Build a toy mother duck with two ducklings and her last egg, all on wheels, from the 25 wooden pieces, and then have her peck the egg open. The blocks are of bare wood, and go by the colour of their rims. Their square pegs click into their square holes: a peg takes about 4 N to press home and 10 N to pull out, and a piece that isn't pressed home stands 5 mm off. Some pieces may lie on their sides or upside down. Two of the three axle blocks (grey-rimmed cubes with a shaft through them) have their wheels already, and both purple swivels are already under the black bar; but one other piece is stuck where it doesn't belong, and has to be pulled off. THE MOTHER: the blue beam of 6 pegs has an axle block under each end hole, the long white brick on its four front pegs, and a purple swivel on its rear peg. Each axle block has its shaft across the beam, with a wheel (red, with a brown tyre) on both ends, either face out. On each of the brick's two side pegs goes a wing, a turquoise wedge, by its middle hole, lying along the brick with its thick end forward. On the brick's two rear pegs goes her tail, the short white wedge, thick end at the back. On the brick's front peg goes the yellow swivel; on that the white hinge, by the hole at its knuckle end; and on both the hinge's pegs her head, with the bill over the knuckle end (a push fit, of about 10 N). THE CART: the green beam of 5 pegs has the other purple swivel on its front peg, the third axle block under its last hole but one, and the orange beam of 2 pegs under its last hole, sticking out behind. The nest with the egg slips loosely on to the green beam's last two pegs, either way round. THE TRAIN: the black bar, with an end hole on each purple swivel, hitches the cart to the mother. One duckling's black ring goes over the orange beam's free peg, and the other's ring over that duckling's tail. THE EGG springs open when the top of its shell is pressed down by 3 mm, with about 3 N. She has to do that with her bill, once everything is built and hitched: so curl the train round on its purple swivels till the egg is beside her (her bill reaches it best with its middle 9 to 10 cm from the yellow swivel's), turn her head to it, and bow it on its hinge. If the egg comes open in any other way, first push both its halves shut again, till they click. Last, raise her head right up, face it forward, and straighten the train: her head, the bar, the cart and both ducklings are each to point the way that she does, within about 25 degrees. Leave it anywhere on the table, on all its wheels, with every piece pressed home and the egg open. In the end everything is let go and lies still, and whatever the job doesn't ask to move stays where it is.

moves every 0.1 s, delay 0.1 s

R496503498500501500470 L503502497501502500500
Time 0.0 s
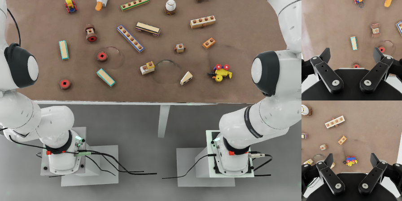C569 R597702449498600502599502488087e598658331 L385701453500600506600500505088e395660334

R491506496499503500470 L507503493501504499500
R480514490498507501471 L516508485503509498500
R470520485498510502485 L524511477505514497500
R473518485498509502500 L523509476505512497500
R470519482499510502500 L526510469506513496500
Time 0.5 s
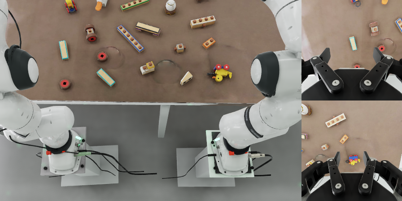C569 R592706447498600500598501482057e598658331 L388703452501600506600499497088e396660331

R468519479500512503500 L528510465507515496500
R464520476500513504500 L531513464508516495500
R462522473500514504500 L532514462508517495500
R461523472499514504500 L532515461508517495500
R462523473499514504500 L531515461508517494500
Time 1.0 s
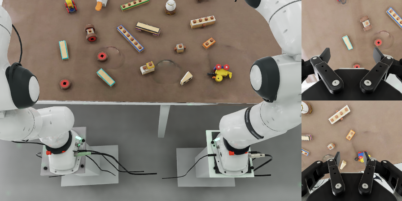C569 R580714442497600496595502469058e597657328 L398706443506599511598496479088e399659317

R462524473499514504500 L530515462509518494500
R462524474499514503500 L530515462509518494500
R463523474500514503500 L530515463509518494500
R463523474500514503500 L531515462509517494500
R463523474500514504500 L531514463509518493500
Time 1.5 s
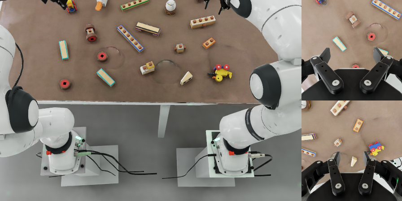C569 R565724435494600493589502454058e595657324 L408712432514598516591494458088e400661302

R464522474499514504500 L531514463509517493500
R464522474499515504500 L530514463509518493500
R464523475499515504500 L531514464509518493500
R464522475499515503500 L531513464509517493500
R464522475499515503500 L529512466508516494500
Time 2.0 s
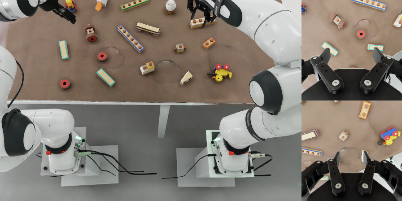C569 R551733428490599491580502440058e594657321 L419717421523596519579493439088e398665289

R464522475499515503500 L526511468508515494500
R465521476500514504500 L524509471508514494500
R465522476500514504500 L520507476507512494500
R466522476499515503500 L516505481506509494500
R466521476499515503500 L512503484505507495500
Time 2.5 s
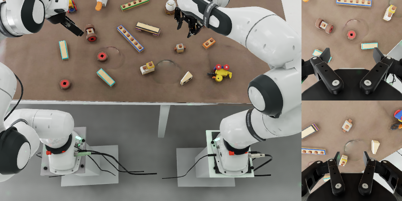C569 R536743421486598489569502427058e593657321 L427721412529594520568494427088e394669280

R466521476499515503500 L509501489505505495500
R465521477499515503500 L507499491504503496500
R465522478499515503500 L505498493504502496500
R465523479499514503500 L505498494503502496500
R465523481499514503500 L505498494503502496500
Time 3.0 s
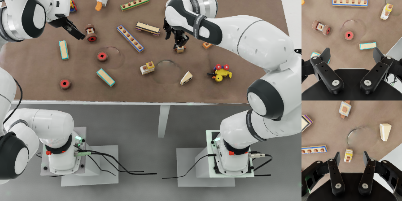C569 R523752413482598489556501417058e591657320 L428722410530593520565495425088e393670278

R468522484498513503500 L505498494503502496500
R475518489498510503500 L503498494503502497500
R479516492499509503500 L502498495502501498500
R482515494499508503500 L501499497
R484514495499507503500
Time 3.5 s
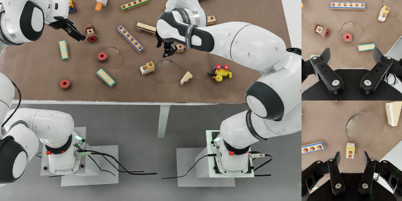C569 R513759408479597489545500411058e590657320 L430722409534592522564495423088e392671276

R486512495499506502500
R488510496500505502500 L500500502
R489508497500504502500 L500500502
R491506497500504502500 L500500502
R492506498500503502500 L500500502
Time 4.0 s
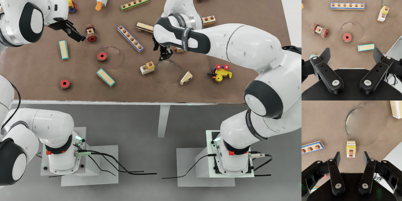C569 R509763406478597489541499409058e589657322 L430722408534591522564495423088e391672275

R492507498500503502500 L500500502
R492508498500503502500 L500500502
R493507498500503502500 L500500502
R494505499500503501500 L500500502
R495502499 L500500502
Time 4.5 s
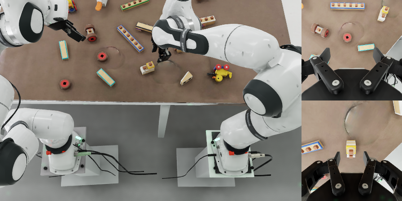C569 R507765405478597489540499408058e588657323 L430722408534591522564495423088e391672275

R496501500 L500500502
R496500501 L500500502
R496500501 L500500502
R497500500 L500500502
R498501500 L500500502
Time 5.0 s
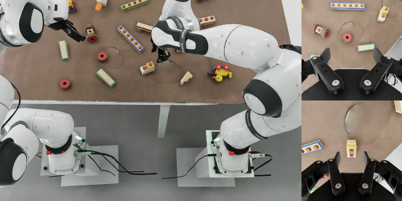C569 R507765405477597489538499408058e588657323 L430722408534591522564495423088e392672275

hold
hold
hold
hold
hold
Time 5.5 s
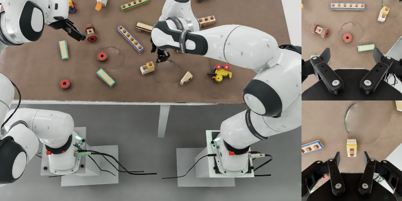C569 R506766405477597490538499407058e588657323 L430722409534591522564495423088e392671276

hold
R499504499
R498508498500500501500
R495518497
R494524496
R494524496
R494522497
R494518498
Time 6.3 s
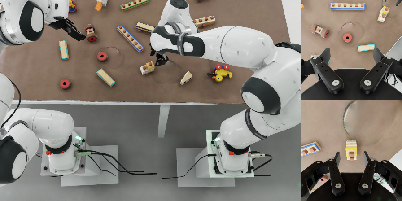C569 R505772404476597490537500407058e587658325 L430722409534591522564495423088e392671276

R494515498
R494513498
R495511497
R496508497
R496508498
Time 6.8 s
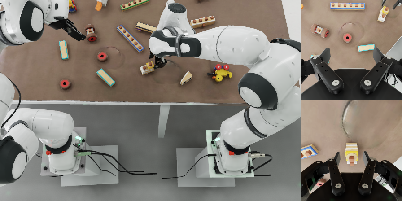C569 R503777404476596490537499407058e585659329 L430722409534591522564495423088e392671276

R496508498
R496508498
R496506498
R497504498
R498502498
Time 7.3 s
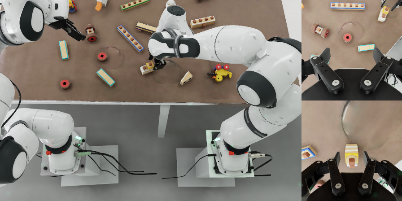C569 R503780404476596490537499407058e585659330 L430722409534591522564495423088e392671276

R498501498
R498500498
R498500498
R498500499
hold
R500500500501499501460
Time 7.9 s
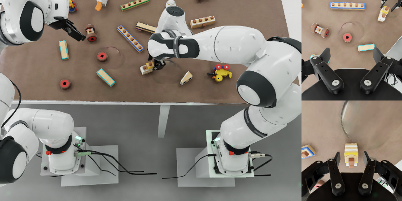C569 R502780403476596490537500407058e584659331 L430722409534592522564494423088e392671276

R501500501500499501460
R502500501500499501460
R502500501500499500460
R502500500500499500469
R502500500500499500469
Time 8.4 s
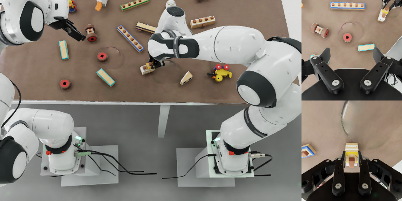C569 R502780403475596490538500407031e584659331 L430722409534592522564494423088e392671276

R502500500500500500469
hold
hold
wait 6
R501496499 L503501504499501500462
R501492499 L507502507499502500462
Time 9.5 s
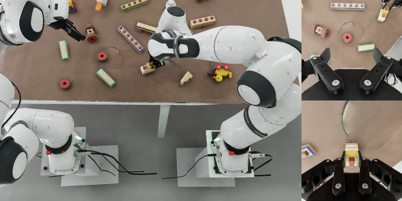C569 R502780404475596490538500407031e584659330 L430721409534591522564495423087e392671276

R501482499 L517503517497505500465
R501471499 L527504527495508499482
R497462502 L536506537492511499500
R493455505499500500490 L544507545490512498500
R490456507 L546509547489512497500
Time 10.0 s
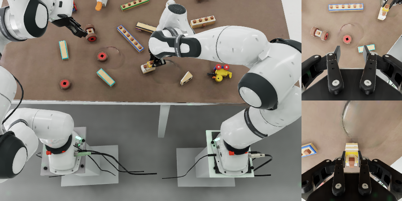C569 R503776404475596490538500408031e585658329 L434722412533592519559495420050e392669281

R485458514496501501490 L547509548489513497500
R481462520495501501490 L547509547489513497500
R480465524494501501490 L546507544490512497500
R475468531492501501490 L545508542490511496500
R470472536491501501490 L544510539491510496500
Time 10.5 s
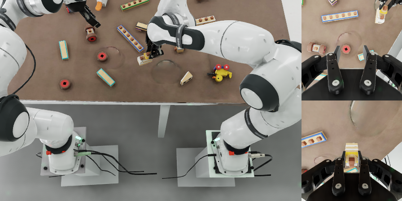C569 R499762408472595487539499408031e586658328 L446724424535594505548487413050e394660304

R468475539491501501490 L541512536492510496500
R467476542490501501490 L537514531493508497500
R468476542490501500490 L534515526493507497500
R469476542491501500490 L530515522494505497500
R470475543491501499490 L525514517495504497500
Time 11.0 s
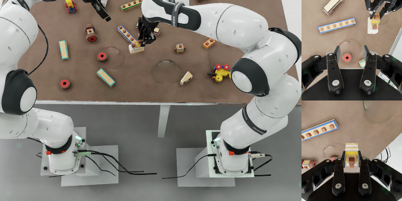C569 R489753418468592478538491408031e582662341 L456727433535594496539481410050e397659320

R471475543492501499490 L520513512496503497500
R473476541492501499490 L517512509497502497500
R479483534494501499490 L515510507497501497500
R482486530495501498490 L514508507498501497500
R484488526496501498490 L514508507498501497500
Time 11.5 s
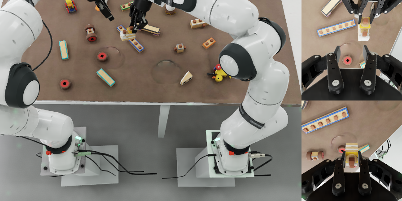C569 R480744429464588469539484409031e577670356 L458729435535593493537480409050e398659325

R485488523497501497490 L514508507498501497500
R487489521497501497490 L514508507498501497500
R489491519497501497490 L514508507498500497500
R492493517498501497490 L512507508498500498500
R494494517498501497490 L508505508
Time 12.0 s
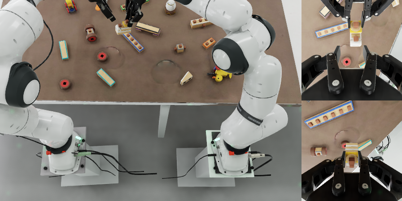C569 R475740434463586466539481410031e574676363 L460730435536593492536478409050e399659326

R495495516499502497490 L504503508
R495495515499502497490 L501500505
R495495514499502497490 L499498502
R497497512499501496490 L498497499
R499498511499501496490 L498498498
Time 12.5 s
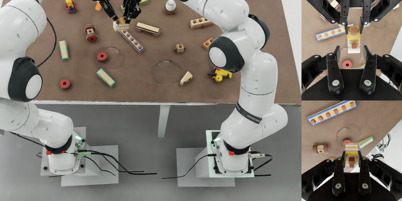C569 R473738437462585464539479410031e572679366 L462731437537592491536477410050e399659330

R500500510500501496490 L499499497
R501501509500502496490 L499499497
R502501508500502496490 L499499496
R502500507500502496490 L499499497
R501499507 L498499497
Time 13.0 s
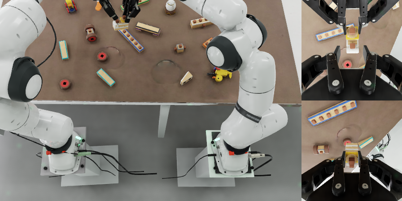C569 R473739438464586464538478410031e571681368 L462731437537592491536477409050e399659330

R499498506 L498499497
R499497504 L498499497
R499497501 L498500497
R499498499 L498501497
R500499498 L499501497
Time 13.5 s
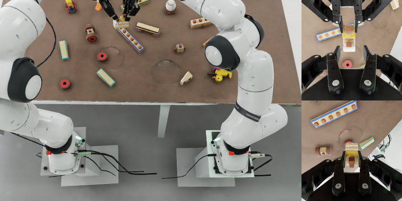C569 R473738439465587464537477410031e570683370 L462730437537592491536477409050e399659329

L499501498
hold
hold
hold
hold
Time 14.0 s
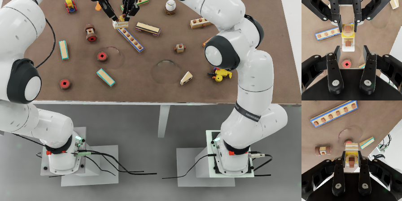C569 R473738439465586464537477410031e570683370 L462731436537592491536477410050e399659328

hold
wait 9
L501503502
L501506503
L503513504
L505519505500501500500
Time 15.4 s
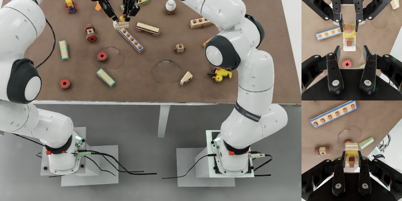C569 R473738439465586464537477410031e571683370 L462731437537592492536477410050e399659328

L508524504
L511525503
L511523503
L511520503
L510517503
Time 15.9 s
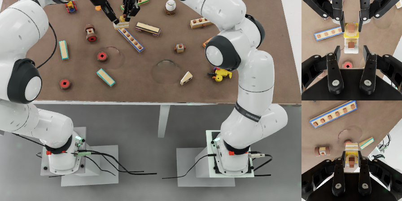C569 R473738439465587464537477410031e571682369 L463737436537593492537478410050e400659329

L510515503
L510514503
L509512503
L509512503499502498500
L510512504499502498500
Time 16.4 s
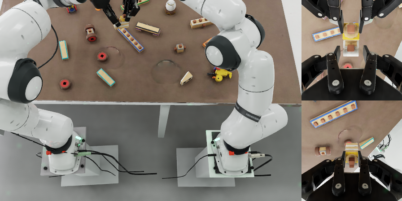C569 R473738439465587464537477410031e571682369 L464741436536593492538478410050e400659329

L509511504500503498500
L508509504500503499500
L507507504500503499500
L507505504500503499500
L506505505500503499500
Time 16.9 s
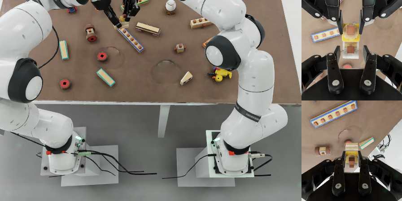C569 R473738439465587464537478410031e571682369 L465742436537593492538478410050e400659330

L506505504500503499500
L506505504500503499500
L505503504
L503501504500501499460
L502498503500500499460
L500497502500500499460
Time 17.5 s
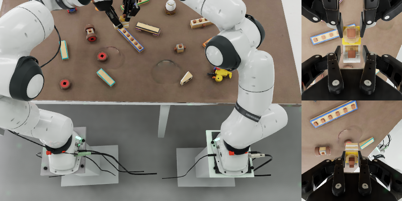C569 R473738439465587464537478410031e571682369 L466744437537592492535477409040e401660331

L499497501500500500468
L499497500500500500468
L499497500500500500468
L499497500
L499497500
L499498500
L499498500
L499498500
L499498500
L499498500
L499498500
L499498500
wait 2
R499499500 L499501499
R499497501500500501490 L498503498499500501490
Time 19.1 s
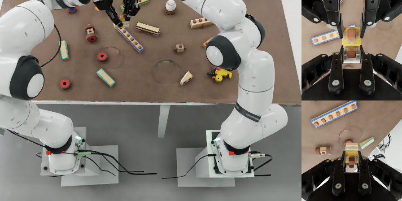C569 R473738439465587465537478410031e571682369 L467744437538592491535477409032e401660332

R499495501 L498505497
R499493502 L498507497
R500491503501500501490 L497509496498501501490
R500489504 L497510495
R500488504502501502490 L496512494498501502490
R500486505 L496515493497501502490
R500485505502501502490 L496517492497501502490
R500483506502501503490 L495519491497501503490
R500481506502501503490 L495521490496501503490
R500479507502501503490 L494523489496502503490
R500477508503502503490 L494525488496502503490
R500475508503502504490 L493527487495502504490
R500473509503502504490 L493528487495502504490
R500471510503502504490 L492530486495502504490
R499469510504502504490 L492532485494502504490
R499468511504502505490 L491534484494502505490
R500467511504503505490 L491536483493502505490
R500465512504503505490 L491538482493503505490
R500464512504503505490 L490540481493503506490
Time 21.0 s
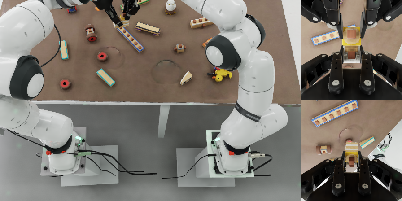C569 R473737440464587465537479409031e571682369 L466743437538592491535477409032e401660332

R500463513504503505490 L490542480493503506490
R501465513504503505490 L489543480493503506490
R503468513504503504490 L489543479492503506490
R504469513503503504490 L488543478492503506490
R504470513503503504490 L487544478492503507490
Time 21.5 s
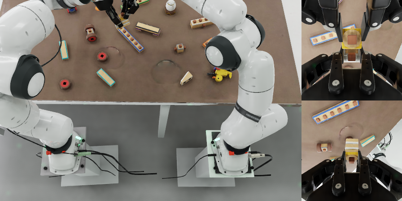C569 R472735440463586466537480409031e571682369 L467745437537592490535476409032e401660333

R505470513503503504490 L487543478493503506490
R505470513503503504490 L486543478493503506490
R505470513503503504490 L486543478493503506490
R505470513503503504490 L486543478493503506490
R505470513503503504490 L486543478493503506490
R505470513503503504490 L486543478493503506490
R505470513503503504490 L486542478493503506490
R505470513503503504490 L486542478493503506490
R505467514504504504490 L486544477492503507490
R505465515504504505490 L485546476492503507490
R505463516504504505490 L484548475492503507490
R505460516505504505490 L484550474491503508490
R505458517505505506490 L483551473491503508490
R505455518505505506490 L482553473491504508490
R505456518505505506490 L482554472491504508490
R506456518505505506490 L481556471490504509490
R507457519505505505490 L481555471490504509490
